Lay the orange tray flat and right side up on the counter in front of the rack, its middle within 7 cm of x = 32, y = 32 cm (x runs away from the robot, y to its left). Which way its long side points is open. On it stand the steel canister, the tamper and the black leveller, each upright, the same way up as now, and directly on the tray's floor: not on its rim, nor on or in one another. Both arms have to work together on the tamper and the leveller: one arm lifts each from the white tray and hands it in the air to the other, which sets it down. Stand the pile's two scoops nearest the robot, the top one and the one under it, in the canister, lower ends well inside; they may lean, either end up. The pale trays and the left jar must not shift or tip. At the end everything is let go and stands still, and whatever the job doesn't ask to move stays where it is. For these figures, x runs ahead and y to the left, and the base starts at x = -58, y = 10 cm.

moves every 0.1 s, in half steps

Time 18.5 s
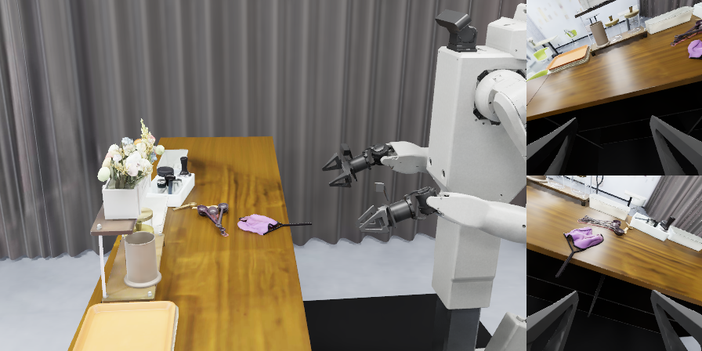C519 R554688773408537490478471593089e708691804 L567683650407535490501530595090e723691654 E500540

B505500503
R502502496 L502496504 B510499503
R502504498 L502496502 B514499503
R502502498 B518499503
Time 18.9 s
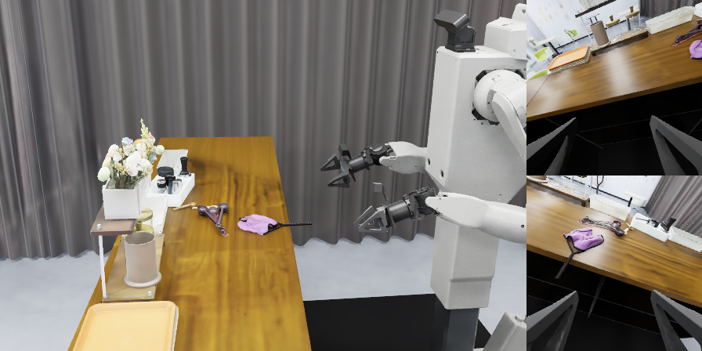C519 R552688772408537490478471593089e706691804 L566683650407535490500530595090e722691654 E500540

R502502498 B519499503
B519498504
B520498504
B520498504
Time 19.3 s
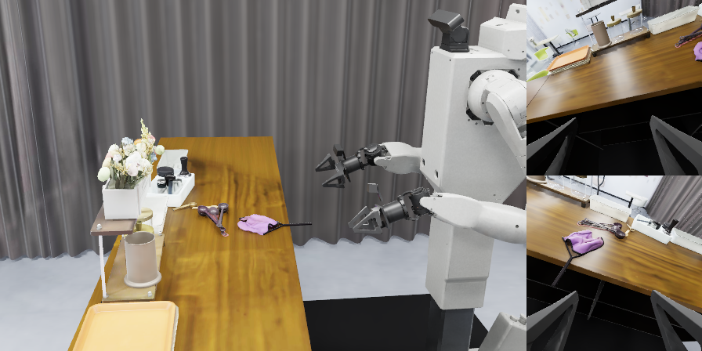C519 R547688771408537489477471593089e700691804 L561683649407535489500530595090e717691654 E500540

B520498504
B520498503
B519498503
B519498503
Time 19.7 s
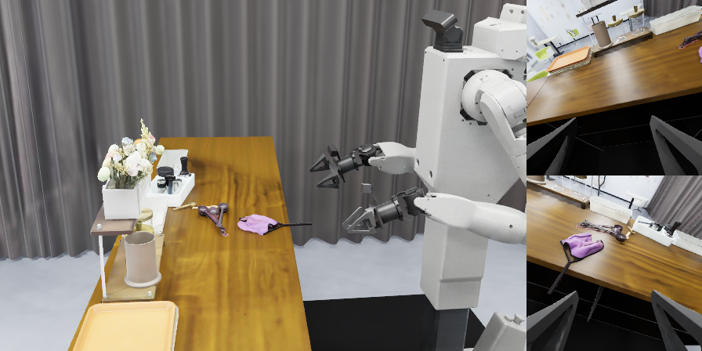C519 R542688770408537488476471593089e695691804 L557683648407535488499530595090e713691654 E500540

B519498504
B519498504
B520498504
B520498504
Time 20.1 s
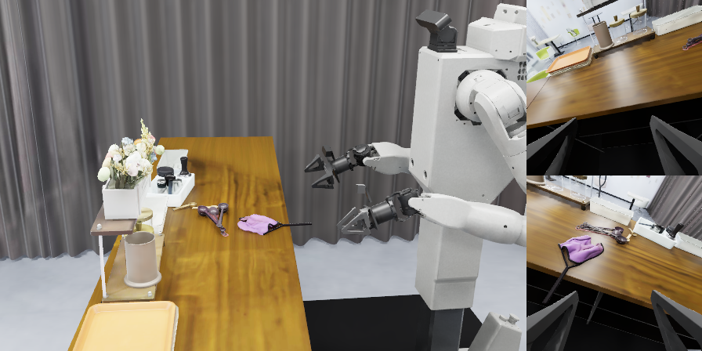C519 R537688768408537488476471592089e690691804 L553683647407535488498530595090e709691654 E500540

B520498503
B520498503
B519498503
B519498504
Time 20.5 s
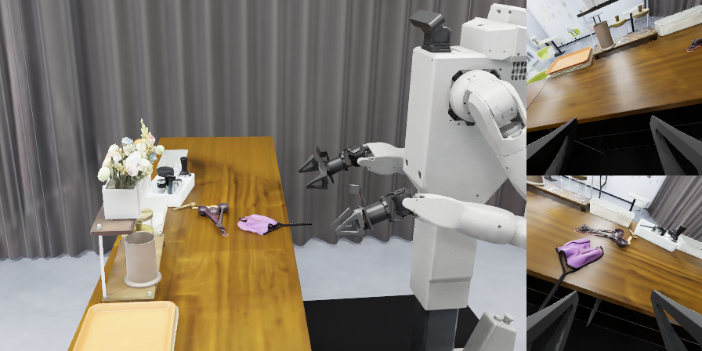C519 R532688767408537487475471592089e684691803 L549683645407535487498530595090e704691654 E500540

B519498504
B519498504
B520498504
B520498503
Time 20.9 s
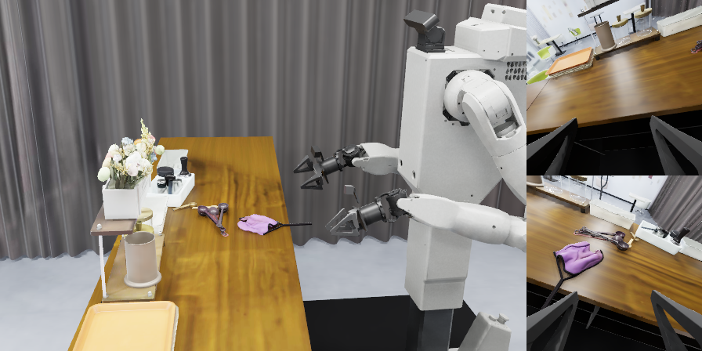C519 R527688766408537486474471592089e679691803 L544683644407535486497530595090e700691654 E500540

B520498503
B520498503
B519498504
B519498504
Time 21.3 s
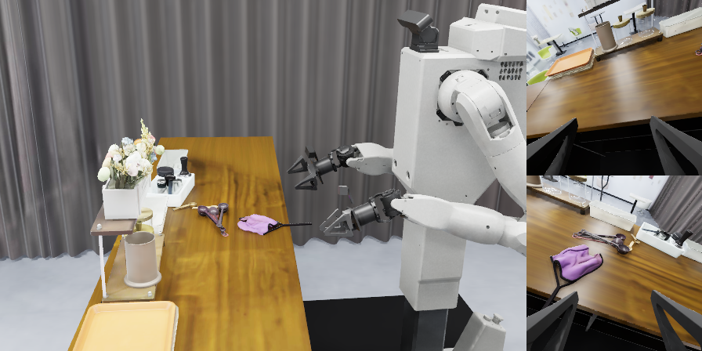C519 R522688765408537486474471592089e674691803 L541683643407535486497530595090e696691654 E500540

B519498504
B520498503
B520498503
B520498503
